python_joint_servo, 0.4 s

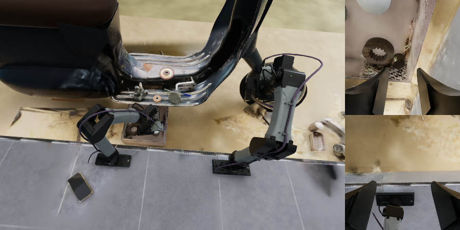R joints -12 85 109 -88 -5 -10, 267 -388 231, 45 -1 -89, -1 -100 1, 87. L joints -40 94 44 -35 1 44, 199 202 -92, 5 -8 -100, -99 -10 -5, 43. Camera -197 -7 866, 49 2 -87, 6 -100 1
right.servo_j([-0.209, 1.479, 1.903, -1.534, -0.085, -0.179])
right.gripper.move(0.087)
left.servo_j([-0.690, 1.643, 0.776, -0.613, 0.026, 0.775])
left.gripper.move(0.043)

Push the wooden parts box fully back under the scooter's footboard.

left.servo_j([-0.784, 1.831, 0.727, -0.461, -0.002, 0.772])
left.gripper.move(0.044)
